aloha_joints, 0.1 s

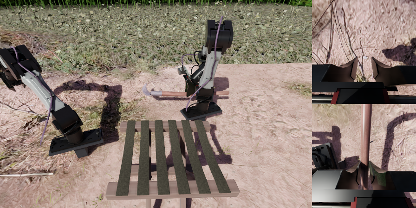R joints -30 78 33 -63 -39 -111, 149 -301 113, 11 67 -74, 97 -24 -7, 26. L joints 33 144 123 -23 0 0, 531 658 132, 60 39 -70, 55 -84 1, 45. Camera -545 139 623, 76 -27 -59, -33 -94 0
[0.580, 2.515, 2.145, -0.400, 0.008, -0.002, 0.52, -0.524, 1.367, 0.577, -1.095, -0.685, -1.941, 0.30]

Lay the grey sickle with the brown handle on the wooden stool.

[0.578, 2.526, 2.173, -0.381, 0.017, -0.001, 0.52, -0.528, 1.337, 0.611, -1.160, -0.747, -1.961, 0.00]
